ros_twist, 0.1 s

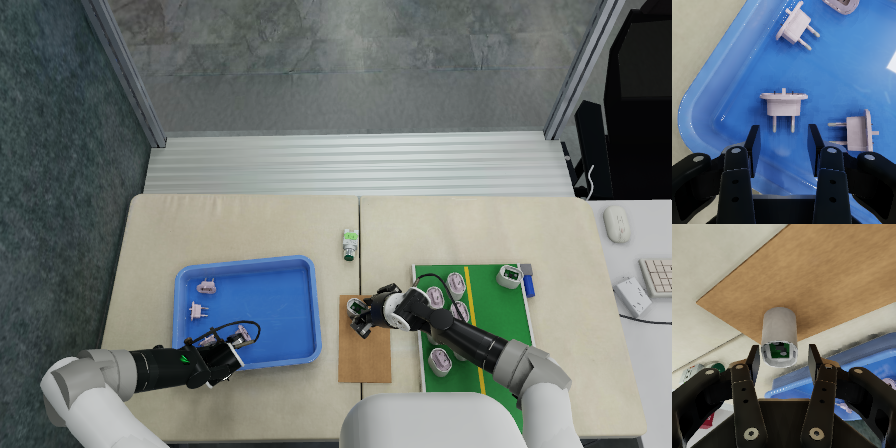R 466 -2 57, 33 41 -85, -78 63 0, 49. L 379 331 53, 42 27 -87, 56 -83 1, 40. Camera 4 50 1266, 50 0 -87, -2 -100 -1

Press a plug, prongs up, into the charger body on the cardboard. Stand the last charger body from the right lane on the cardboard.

right_twist: {linear: {x: 0.030, y: -0.175, z: 0.218}, angular: {x: -0.06, y: -0.08, z: -0.19}}
right_gripper: {position: 0.051}
left_twist: {linear: {x: 0.000, y: 0.000, z: 0.000}, angular: {x: 0.00, y: 0.00, z: 0.00}}
left_gripper: {position: 0.040}
